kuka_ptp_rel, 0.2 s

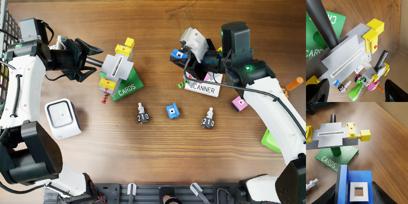R joints 15 90 69 -22 -37 -30, 384 -40 227, 41 74 -54, 88 -47 2, 34. L joints 13 101 84 -56 44 -45, 397 218 188, 36 -63 -68, 62 -39 68, 61. Camera 30 32 906, 30 1 -95, 0 -100 -1

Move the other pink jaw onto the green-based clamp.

R: PTP_REL {A1 -0.05, A2 -0.06, A3 -0.04, A4 -0.06, A5 -0.04, A6 -0.04}
R: GRIP(23.3)
L: PTP_REL {A1 -4.64, A2 0.76, A3 0.35, A4 2.84, A5 -0.72, A6 -3.06}
L: GRIP(61.6)
